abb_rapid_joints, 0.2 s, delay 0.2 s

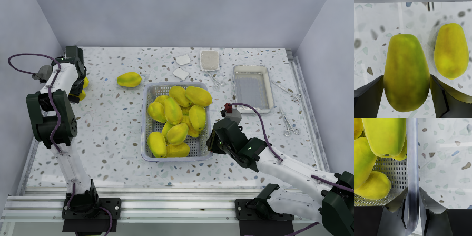R joints 44 63 33 -19 15 44, 221 -119 96, 65 26 -71, 2 -94 -33, 14. L joints 8 118 95 -50 -34 -75, 440 434 88, 17 58 -79, 98 -6 16, 67. Camera -159 7 962, 49 0 -87, 1 -100 0
T_ROB_R: MoveAbsJ [43.9,62.5,33.4,-18.9,15.3,43.5], vmax, fine, tool0;
T_ROB_R: g_MoveTo 14.4;
T_ROB_L: MoveAbsJ [8.1,118.4,94.6,-49.6,-33.6,-75.3], vmax, fine, tool0;
T_ROB_L: g_MoveTo 66.5;

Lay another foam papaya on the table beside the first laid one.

T_ROB_R: g_MoveTo 0.0;
T_ROB_L: MoveAbsJ [9.0,122.9,93.4,-43.6,-35.4,-77.9], vmax, fine, tool0;
T_ROB_L: g_MoveTo 35.9;
